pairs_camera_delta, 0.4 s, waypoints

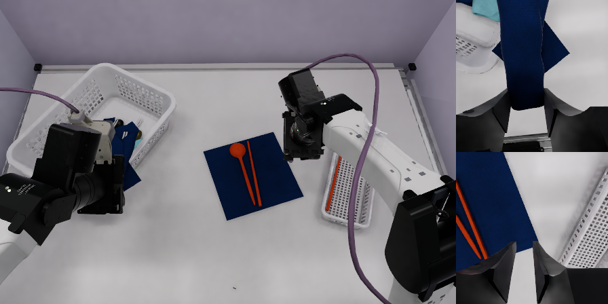R 159 5 821, 3 10 99, 100 2 -4, 20. L -226 85 680, 5 -6 100, 100 2 -5, 39. Camera 813, 1 -50 -87

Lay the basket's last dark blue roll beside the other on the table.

R: position x=+78 y=+8 z=-8 rotation rx=+1.3 ry=+0.8 rz=+13.8 grip=-1 | L: position x=+69 y=+120 z=-22 rotation rx=-3.0 ry=-11.7 rz=-16.1 grip=-39
